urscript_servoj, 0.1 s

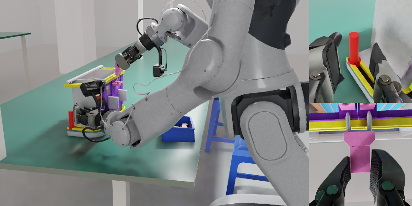R joints -79 -91 43 -115 67 -39 -75, 406 9 228, 77 6 -64, -5 100 4, 22. L joints 73 -63 -48 -62 61 -6 38, 485 176 98, 87 -49 0, -49 -87 1, 30. Camera -28 1159 452, 25 -92 -29, -97 -26 0
servoj([-1.3746, -1.5969, 0.7537, -2.0004, 1.1715, -0.6893, -1.3006]) # right
rq_move(209) # right
servoj([1.2787, -1.0930, -0.8423, -1.0845, 1.0660, -0.1127, 0.6604]) # left
rq_move(192) # left

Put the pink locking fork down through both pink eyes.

servoj([-1.3833, -1.5930, 0.7521, -1.9988, 1.1709, -0.7017, -1.2833]) # right
rq_move(255) # right
